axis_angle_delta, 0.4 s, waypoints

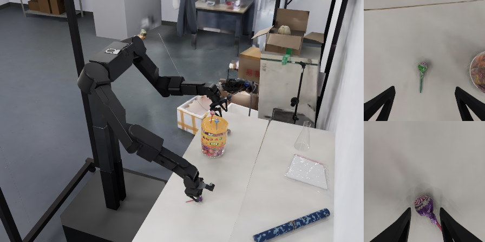R 575 -286 24, 23 12 -97, -2 -99 -13, 41. L 535 323 140, 53 -8 -85, -13 -99 0, 84. Camera 922 -1459 1318, -29 77 -56, 94 35 0

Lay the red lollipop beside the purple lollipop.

right position: -3.1 9.3 12.8; rotation: 0.05 -0.97 0.24 28.8; gripper: 4.2
left position: 0.0 0.0 0.0; gripper: 8.5
